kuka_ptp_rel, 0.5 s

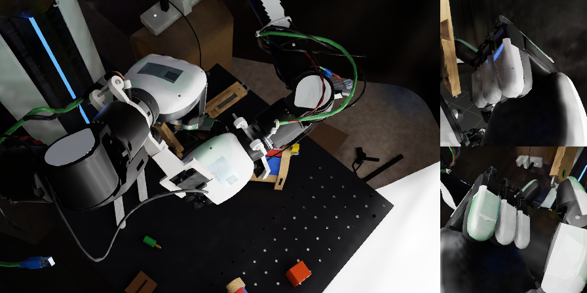R joints 22 -80 88 -120 85 45, 376 -36 311, -49 -2 -87, 17 -98 -7, 20, tips 38 95 69, 39 49 73, 23 75 4, 40 72 -8, 55 70 -19. L joints 6 -95 114 103 -77 -73, 379 -24 219, -94 -13 -32, 15 -99 -4, 9, tips 19 -89 78, 18 -52 80, 14 -73 18, 31 -73 7, 48 -74 -3. Camera 647 -201 913, -28 30 -91, 73 68 0

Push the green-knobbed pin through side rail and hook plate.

R: PTP_REL {A1 -2.57, A2 12.94, A3 -3.87, A4 2.86, A5 -0.33, A6 -11.39}
R: GRIP(28.6)
R: SET_thumb({thumb_x 0.0, thumb_y 1.1, thumb_z 0.3})
R: SET_index({index_x 0.1, index_y -1.1, index_z 0.4})
L: PTP_REL {A1 0.94, A2 1.76, A3 -1.94, A4 -4.65, A5 0.45, A6 6.70}
L: GRIP(0.0)
